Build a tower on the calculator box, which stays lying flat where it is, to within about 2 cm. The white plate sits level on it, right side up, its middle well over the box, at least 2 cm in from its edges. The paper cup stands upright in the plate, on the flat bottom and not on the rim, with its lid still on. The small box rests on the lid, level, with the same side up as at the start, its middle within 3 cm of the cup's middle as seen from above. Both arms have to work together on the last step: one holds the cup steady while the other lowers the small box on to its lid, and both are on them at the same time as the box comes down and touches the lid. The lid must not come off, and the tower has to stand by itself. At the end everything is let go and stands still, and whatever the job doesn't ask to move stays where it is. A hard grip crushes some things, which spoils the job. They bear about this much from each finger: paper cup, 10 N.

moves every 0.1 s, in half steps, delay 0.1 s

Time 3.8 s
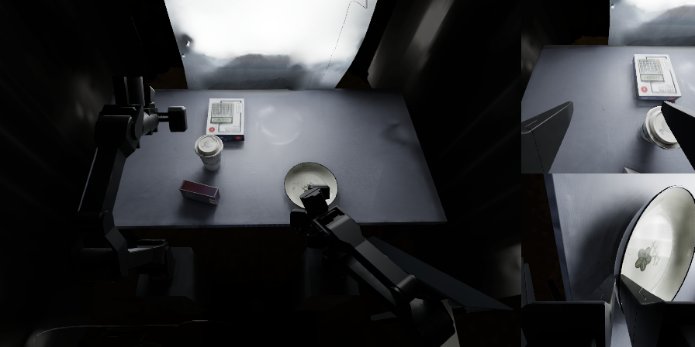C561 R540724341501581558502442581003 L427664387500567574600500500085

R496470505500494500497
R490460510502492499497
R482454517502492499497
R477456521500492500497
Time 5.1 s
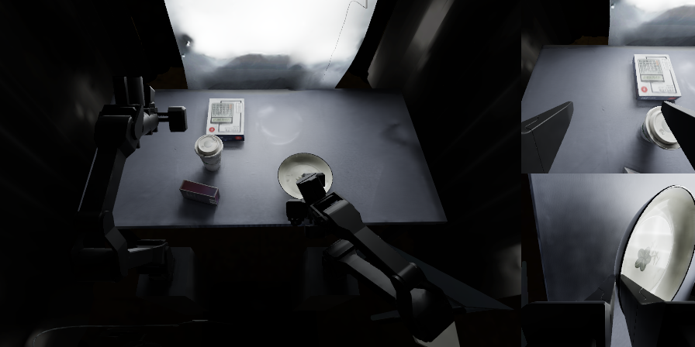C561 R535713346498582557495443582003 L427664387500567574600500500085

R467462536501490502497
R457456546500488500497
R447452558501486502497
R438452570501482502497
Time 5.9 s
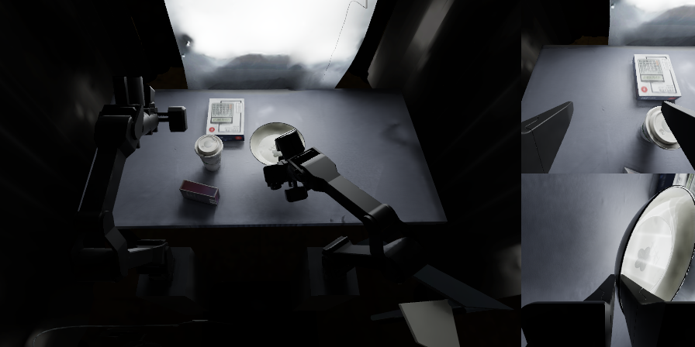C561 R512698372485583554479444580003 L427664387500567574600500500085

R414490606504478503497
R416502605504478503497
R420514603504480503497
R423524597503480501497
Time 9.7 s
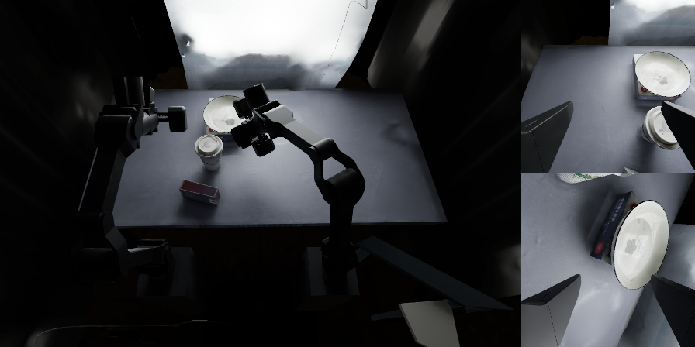C561 R488694401467580550458440568081 L427664387500567574600500500085

R533414443
R531418449
R530424454
R522444465
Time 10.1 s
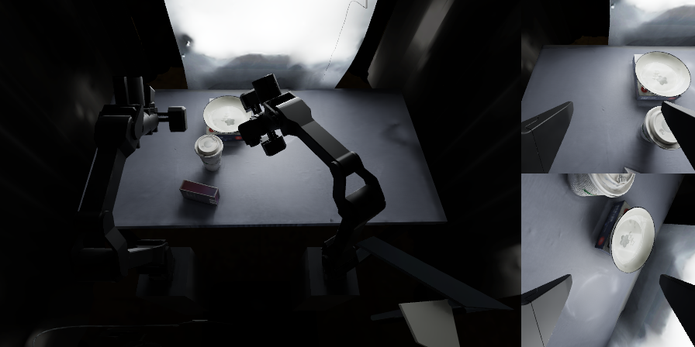C561 R494677390467580550458441569086 L427664387500567574600500500085

R514460476
R507482487
R503494496
hold
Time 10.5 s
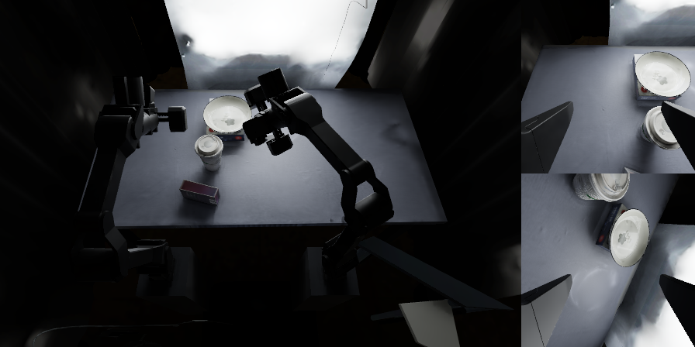C561 R496672387467580550458441569086 L427664387500567574600500500085

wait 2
R497502499499500503500
R489510497497502506500
R477514496496506514500
R464522492493510520500
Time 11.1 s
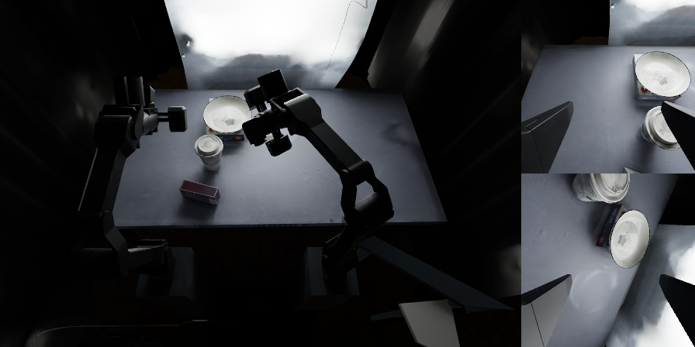C561 R494674387465580549462440570086 L427664387500567574600500500085

R455530488490512524500
R447536483486512528500
R442542477483514532500
R438546470481516536500
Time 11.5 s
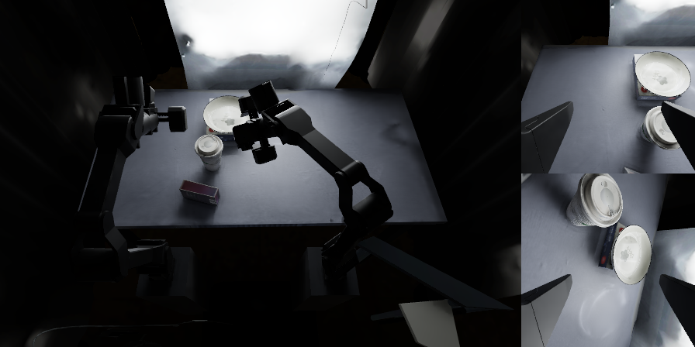C561 R484681384455576546480441578086 L427664387500567574600500500085

R436548462477516538500
R439548456473514538500
R443548449471514539500
R446548443470514537500
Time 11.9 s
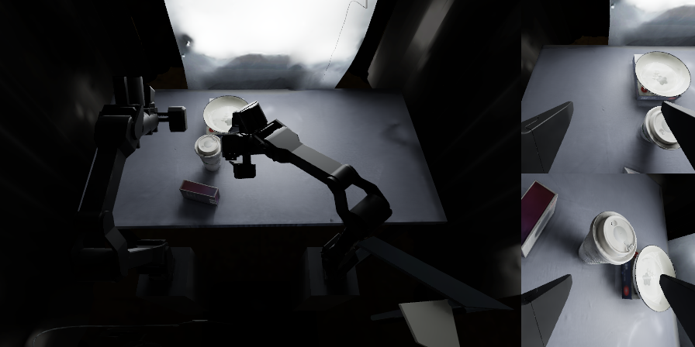C561 R472690376441570540504453588086 L427664387500567574600500500085

R451546440469512535500
R458540439465510533500
R464536438466508530500
R471534438469506526500
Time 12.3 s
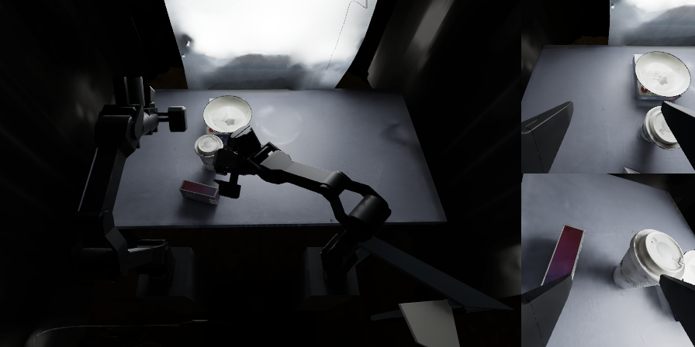C561 R464699364429563531520476595086 L427664387500567574600500500085

R477532442471506523500
R484524450474504519500
R489518458478504514500
R493514467483502511500
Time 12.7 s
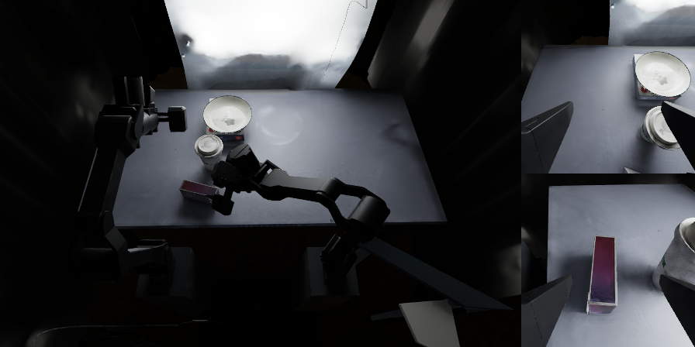C561 R460704354422558523526496596086 L427664387500567574600500500085

R497506481490502508500
R498502492
hold
hold
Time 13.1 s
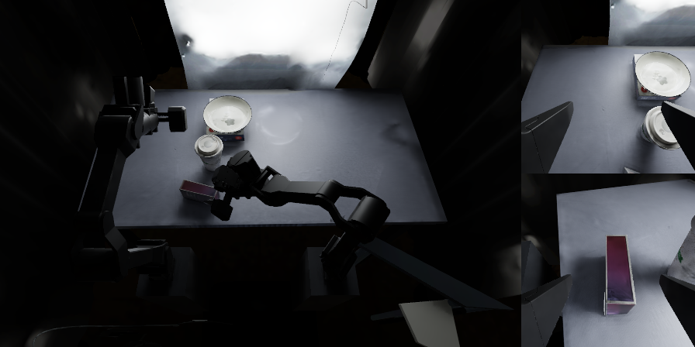C561 R460705351420556522527501596086 L427664387500567574600500500085

hold
hold
R491506505500500500471
R481510511500500500471
R476516511500500500486
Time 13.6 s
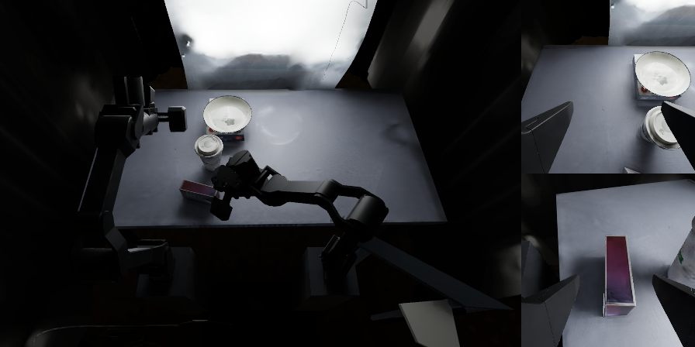C561 R458706352420557522527501596050 L427664387500567574600500500085

R485510506500500500507
R488512507
R486518508
R484524509
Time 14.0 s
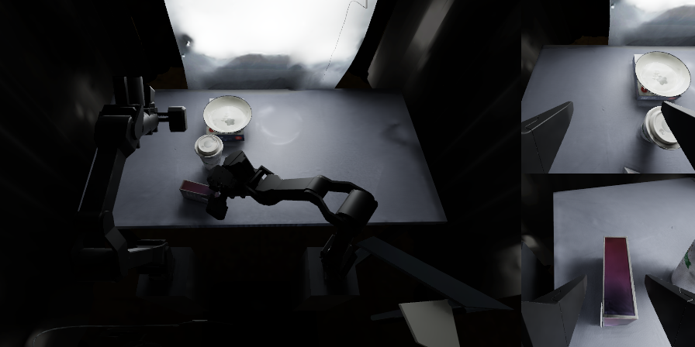C561 R455709354421557522527501596057 L427664387500567574600500500085

R483524507
R483524507
R485520506
R490522503
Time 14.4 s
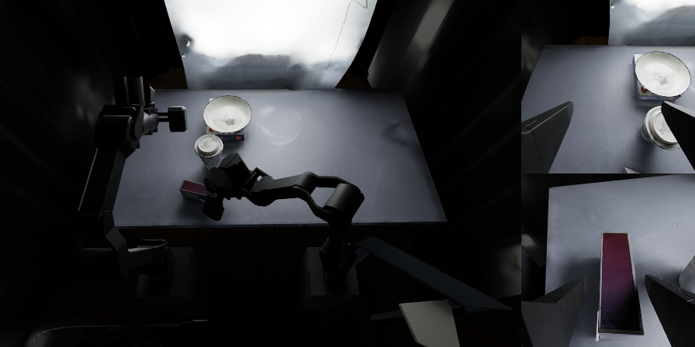C561 R452714355421557522527501596057 L427664387500567574600500500085

R494518501
R496516502
R496512500500500500463
R498508501500500500463
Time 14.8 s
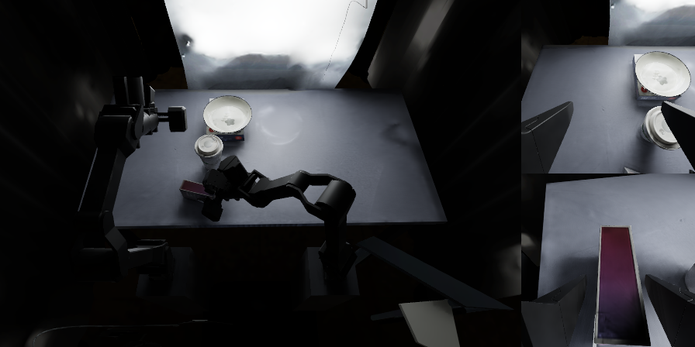C561 R451717355420557522527501596044 L427664387500567574600500500085

R500504500500500500476
R500504500500500500493
R501502502500500500494
R501502502500500500494
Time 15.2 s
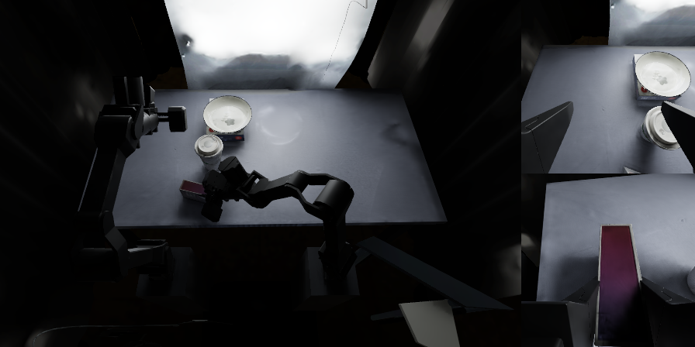C561 R451717355420556522527501596027 L427664387500567574600500500085

R502496499499500498504
R502488499500502500490
R500470500
R500456500500500500504
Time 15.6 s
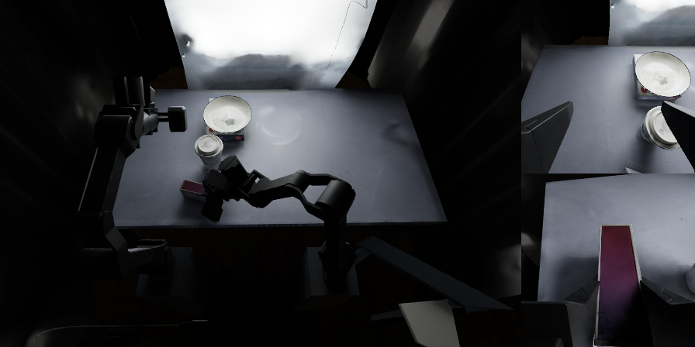C561 R451716355421557522528501596027 L427664387500567574600500500085

R497422499
R499400498
R499384498501498502490
R499384498
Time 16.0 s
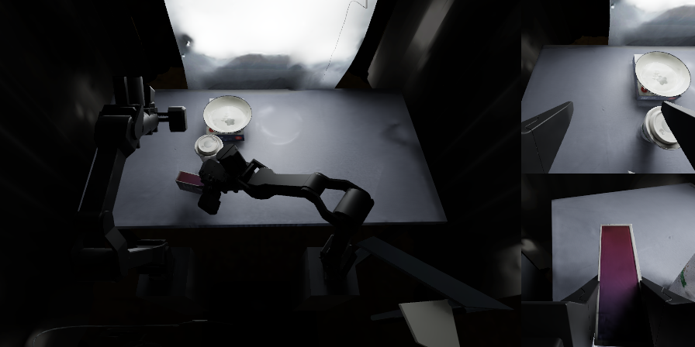C561 R451698355421557522527501596027 L427664387500567574600500500085

R502398499501500502504
R501412497
R500436500
R500454500500500500490
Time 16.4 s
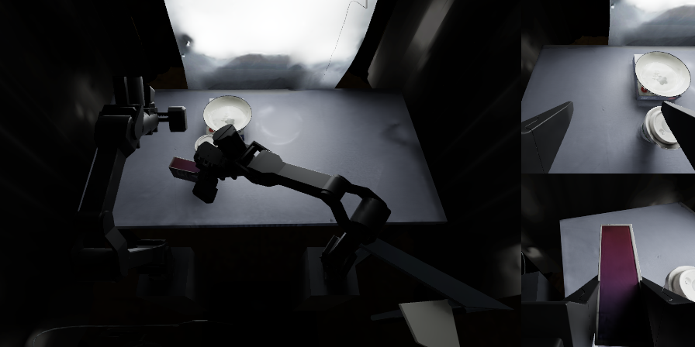C561 R451681356421556522527501596027 L427664387500567574600500500085

R500478500
R499490498
R500498500500500500504
R498498501
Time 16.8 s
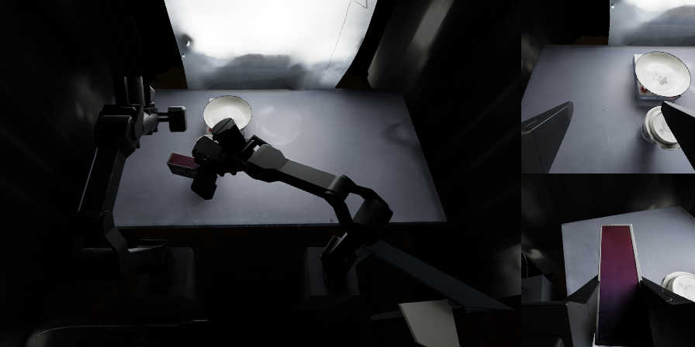C561 R451678356421557522527501596027 L427664387500567574600500500085

R498496501
R499498498501500502490
hold
R500502500500500500504
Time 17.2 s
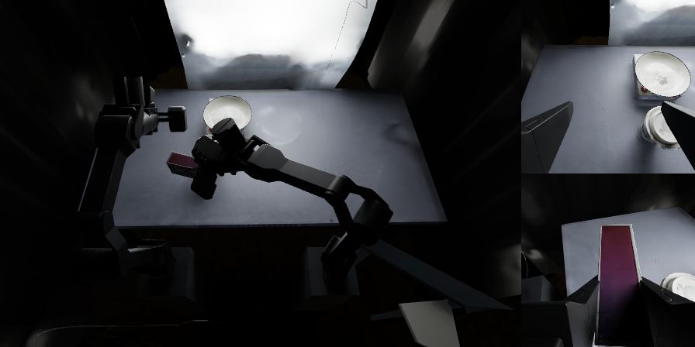C561 R451678355420556522527501596027 L427664387500567574600500500085

hold
hold
R508496514500502500490
R527488549500512500490
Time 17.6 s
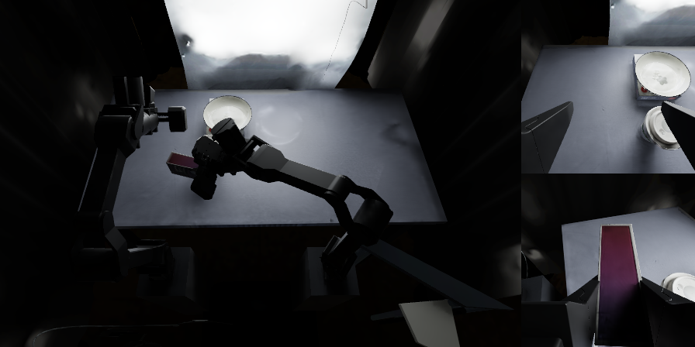C561 R451678356421556522528501596027 L427664387500567574600500500085

R556476595500526500490
R590466631500540500504
R624458653501548502500
R654454657501554502500
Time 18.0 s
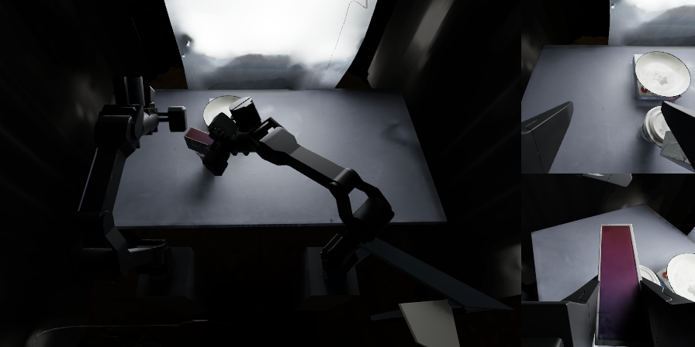C561 R468671380428556541550501586027 L427664387500567574600500500085

R677450649500556500490
R687450626500554500490
R685456602501550502504
R668462575501544502500
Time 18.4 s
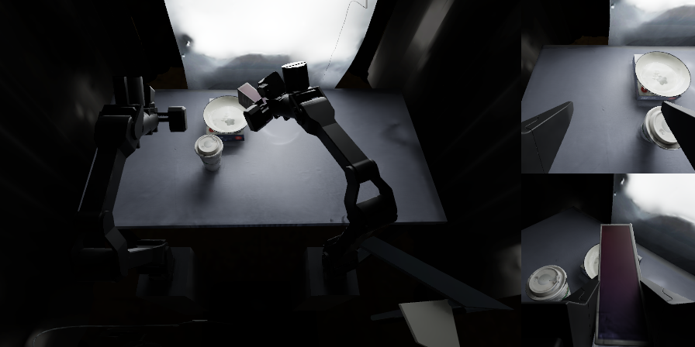C561 R505662406449556565579501561027 L427664387500567574600500500085

R631472547500534500500
R581482524500520500490
R532492508500508500490
R504498500498502501504
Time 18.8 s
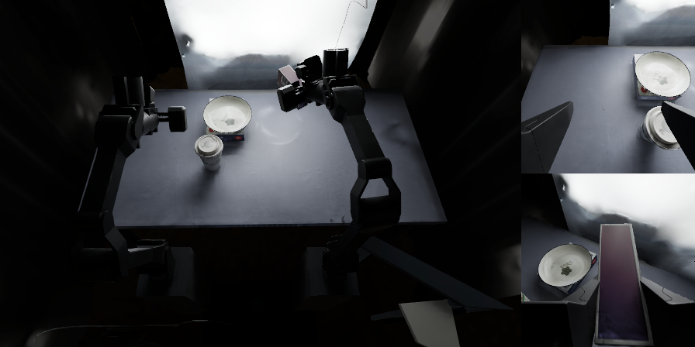C561 R524658412460555573588501548027 L427664387500567574600500500085

hold
hold
R498500501502498499490
hold
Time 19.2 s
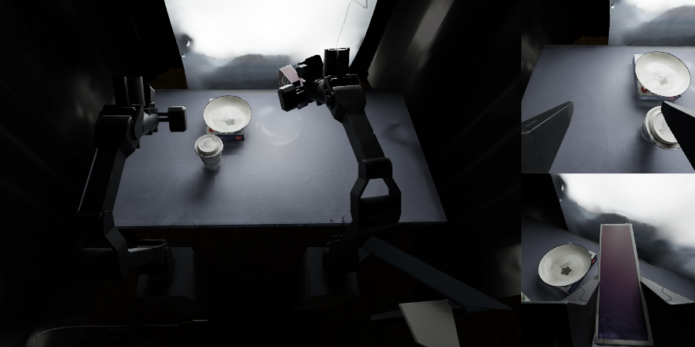C561 R523658412460556573588501547027 L427664387500567574600500500085

L504504498500502500500
R502500499500500500504 L512518493502508499500
L526536488502516499500
L539556479503524501500
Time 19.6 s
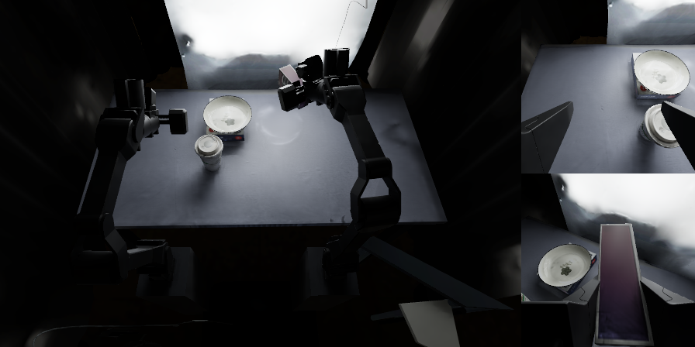C561 R523658412460556573588501548027 L429667385504567574600499495085

R501500502500500500490 L545566471504528500500
L549576464506532499500
R500500500500500500504 L551582461506534499500
L549582457507534501500
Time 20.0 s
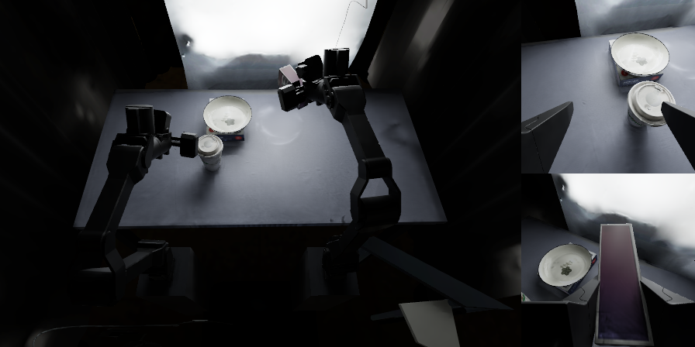C561 R523658412460556573588501548027 L439682378521564574597499474085

L544576455507530501500
R500502500500500500490 L536568458506526499500
L529554466504520500500
R500498500500500500504 L518532479504512500500
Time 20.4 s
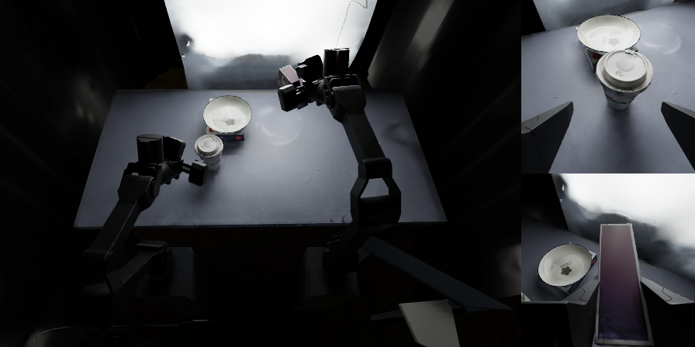C561 R523658412460556573588501548027 L446695370535561572590500457085

L509512491
hold
R500502500500500500490
hold
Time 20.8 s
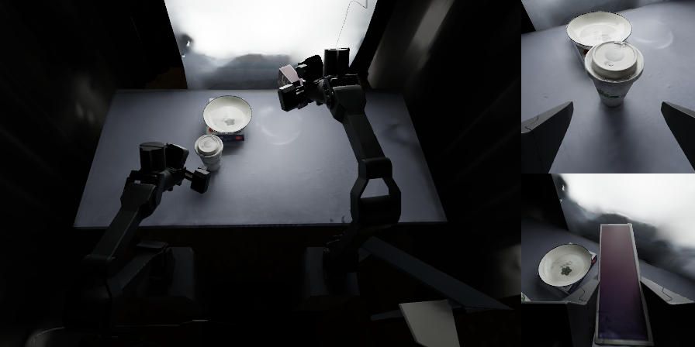C561 R523658412460556573588501548027 L447697369536560572589501455085

hold
R500498500500500500504
hold
hold
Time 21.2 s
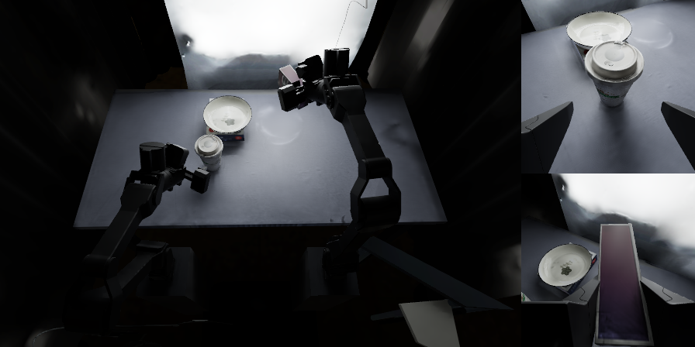C561 R523658412460556573588501548027 L447697369536560572589501455085

R500502500500500500490
hold
R500500500500500500504
hold
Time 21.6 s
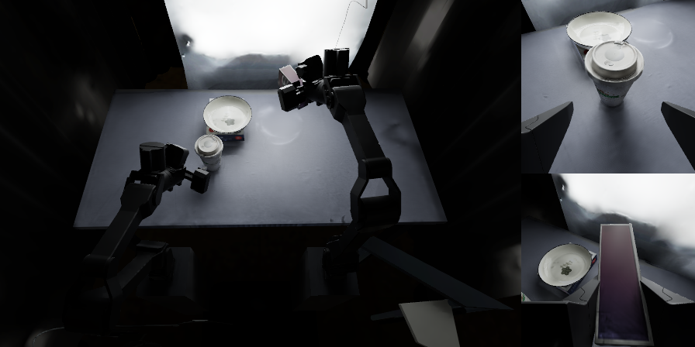C561 R523658412460556573588501548027 L447697369536560572589501455085

hold
R500500500500500500490
hold
L501510506504500498500
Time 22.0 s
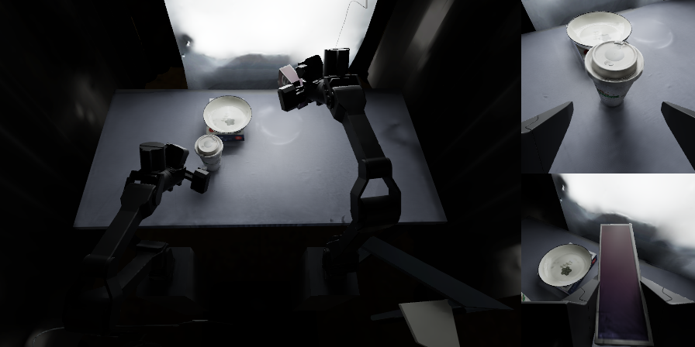C561 R523658412460556573588501548027 L447697369536560572589501455085

R500500500500500500504 L505522509509500495500
L507524508511500494500
L506522511511500494500
R500500500500500500490 L508522514511500494500
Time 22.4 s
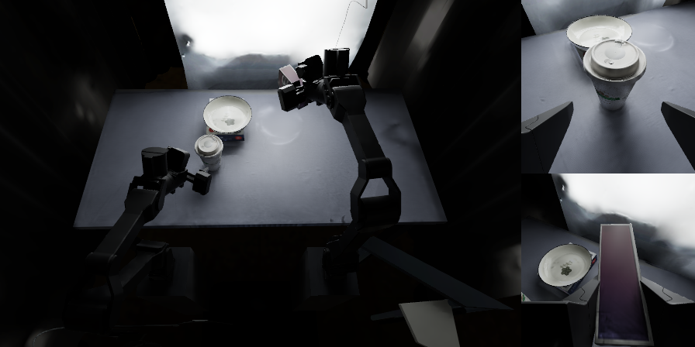C561 R523658412460556573588501548027 L448701371537554576589501455085

L509524516512502493500
R500502500500500500504 L509524516512502493500
L509522516513500495500
L510522518511500494500
